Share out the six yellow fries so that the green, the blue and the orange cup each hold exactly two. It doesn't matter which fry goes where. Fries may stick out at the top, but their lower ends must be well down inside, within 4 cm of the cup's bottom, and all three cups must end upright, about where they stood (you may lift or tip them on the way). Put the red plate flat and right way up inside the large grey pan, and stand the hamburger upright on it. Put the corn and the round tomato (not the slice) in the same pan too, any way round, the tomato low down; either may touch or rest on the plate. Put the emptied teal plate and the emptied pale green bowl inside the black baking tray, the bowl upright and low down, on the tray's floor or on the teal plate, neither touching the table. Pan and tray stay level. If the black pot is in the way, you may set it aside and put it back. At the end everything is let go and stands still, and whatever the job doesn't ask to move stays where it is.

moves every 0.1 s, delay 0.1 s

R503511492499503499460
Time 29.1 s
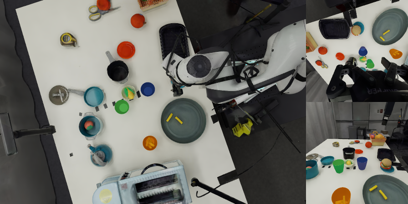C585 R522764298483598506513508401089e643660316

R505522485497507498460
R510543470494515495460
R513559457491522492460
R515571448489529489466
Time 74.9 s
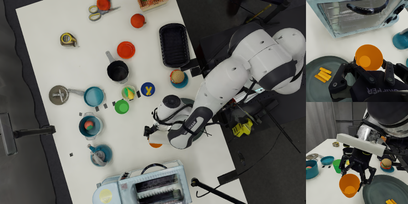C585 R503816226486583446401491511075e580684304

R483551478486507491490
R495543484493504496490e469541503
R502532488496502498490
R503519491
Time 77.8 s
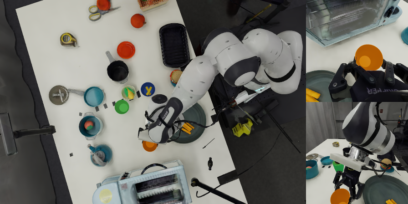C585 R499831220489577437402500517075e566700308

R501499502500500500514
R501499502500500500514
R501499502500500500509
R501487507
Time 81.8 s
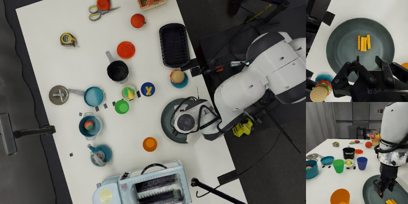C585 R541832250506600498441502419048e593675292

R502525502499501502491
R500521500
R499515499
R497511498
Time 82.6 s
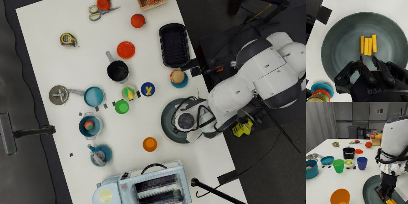C585 R543841251506600498440502420039e588680289

R500502496
R502501494
R505500492
R508500491
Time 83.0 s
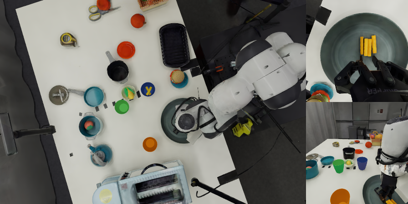C585 R543841250506600498440502420039e588680289

R509500491
R511500492
R508500495
R505500499
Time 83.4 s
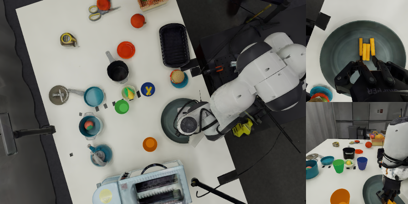C585 R546841247506600498440502420039e589680287

R502499501
R501499502
R501499502
R501499502
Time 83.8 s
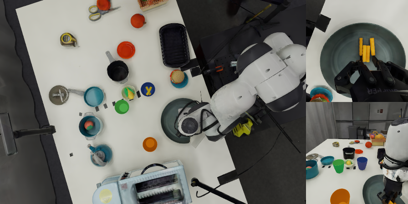C585 R546841246506600498440502420039e589680287

R502499502
R502499501
R501498501
R501498501
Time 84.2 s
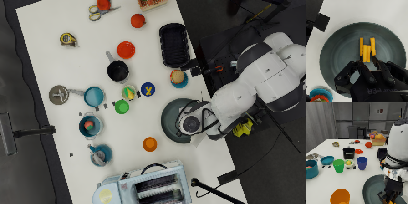C585 R546841247504600497440500420039e589680287

R501498501
R501498500
R500498500
R500498500
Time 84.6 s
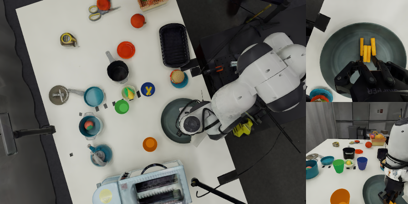C585 R547841247504600497440500420039e589680287

R499498500
hold
hold
R501499500500500500461
R501500500500500500461
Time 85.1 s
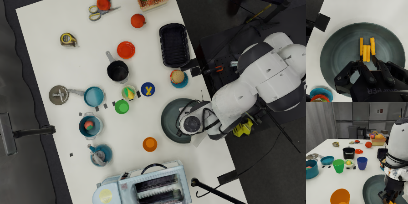C585 R546841247504600497440500420037e590680287

R501499500500500499463
R500499500500500500473
R500493500500500500480
R500487500500500499480
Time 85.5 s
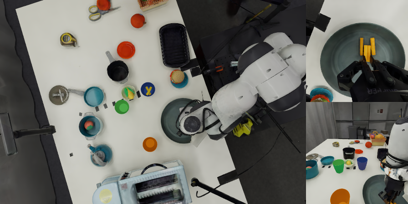C585 R546841247504600497440500420020e590679287

R501478500500500499480
R501471501
R502472500
R504476500
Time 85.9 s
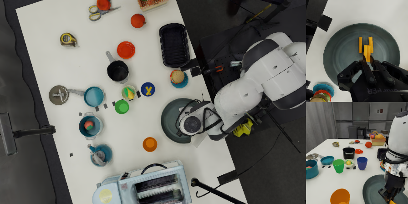C585 R545835247503600497440500420020e594676289

R504485500
R504492501
R504497501
R503500500
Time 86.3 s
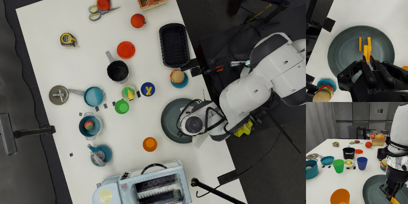C585 R546831247503600498440500420020e597673291

R502500499
hold
hold
hold
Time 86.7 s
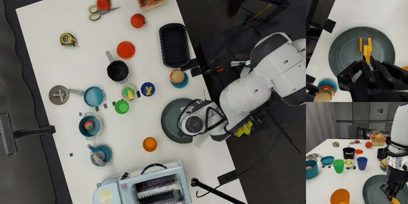C585 R547831247504600497440500420019e597673291

hold
hold
hold
hold
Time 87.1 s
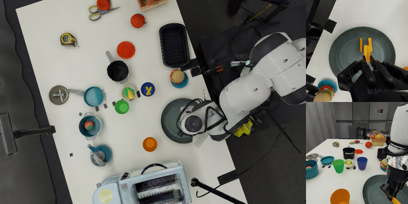C585 R547831247504600497440500420019e597673292

hold
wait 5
R494494502500498501490
R488487503499496501490
R468479508496487503490
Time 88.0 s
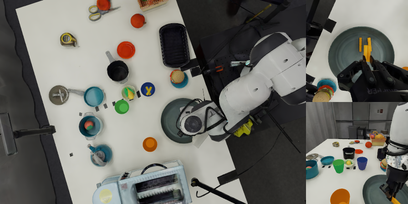C585 R546830247504600497441500419019e597673292

R451473513492479505490
R435471518489470508490
R448479516492475507490
R446481515491471508490
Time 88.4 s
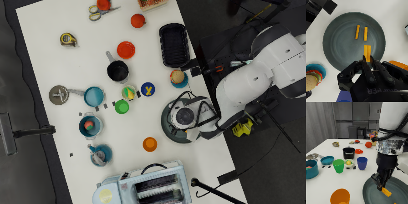C585 R532822250500599489459490409019e596672298

R464489507493478506490
R455488505491471509490
R464493504493477508490
R452491507491470511490
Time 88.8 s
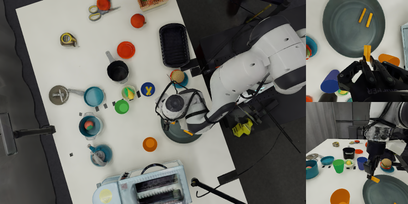C585 R517816254496598480490479403019e594672305

R460496506493476509490
R448492508491470513490
R459496505493477511490
R447492507491469515490
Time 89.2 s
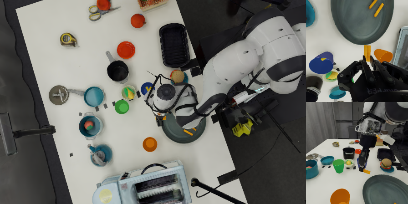C585 R505811257491595471519473406019e589674312

R435488509490462521490
R421483512488455526490
R411483516488454529490
R406485518489455531490
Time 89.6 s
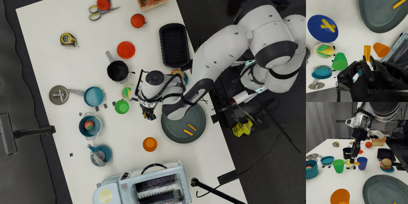C585 R486805261485589458562475426019e583681323

R408495516491461530490
R412503514492466528490
R433524508493474522490
R452541503494480518490
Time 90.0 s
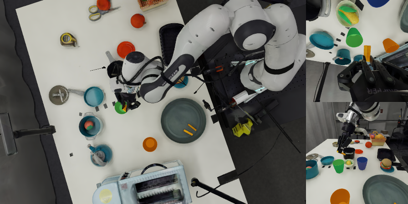C585 R463801267480581445589492456019e574694337

R475554499496488511490
R490560496497494507490
R497556496499498504490
R499552497500500504490
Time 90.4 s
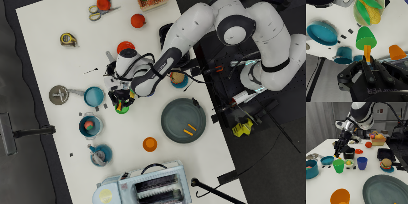C585 R459815267480577439594497466019e567708343

R499544499501501503490
R499539501502501503490
R497529502502501503490
R496521502503501502490
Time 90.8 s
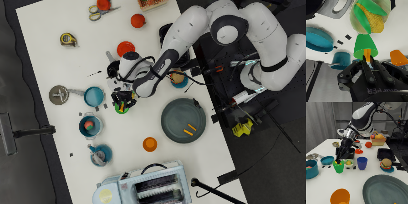C585 R461822266480575437594497467019e565713344

R495516502503501502490
R495514502503501502490
R496514502503501502490
R497514501503501502490
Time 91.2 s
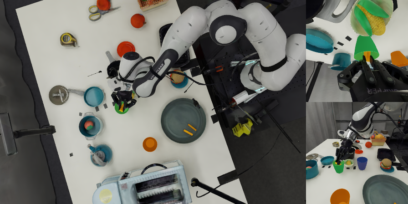C585 R460824266480575437594498467019e564715345

R497513501503501502490
R498510500
R498505499
R498501500
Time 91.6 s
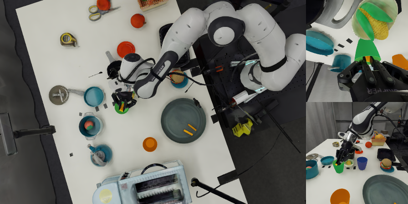C585 R460827266478576439594500467020e564717344

R499498501
R500498501
R501499501
hold
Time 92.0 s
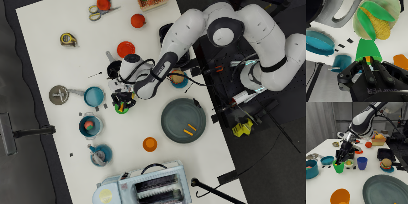C585 R459827266478576439594501466020e563717344

hold
hold
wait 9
R502499501500500499514
R502499501500500499507
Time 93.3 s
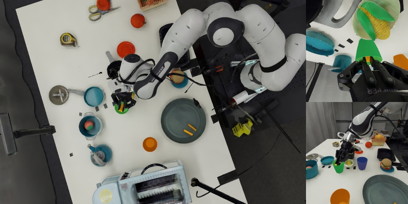C585 R459827266478576439594500466020e563717344

R501498501500500499507
R501498501
R501486501
R500473501
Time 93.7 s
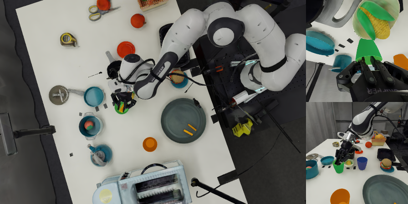C585 R459827266477576440594500465026e564715344

R509460498500503496500
R519450495500506492500
R545457487501514483500
R567467482502521475500
